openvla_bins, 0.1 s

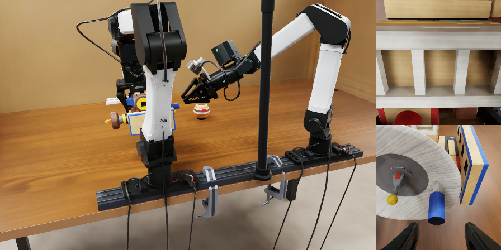R -5 -87 1074, -88 48 4, -18 -41 89, 40. L -144 -48 981, 10 91 41, 98 -15 11, 63. Camera 517, -1 -92 -40

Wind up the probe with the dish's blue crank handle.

124 131 127 127 129 127 108 128 128 128 128 128 128 60
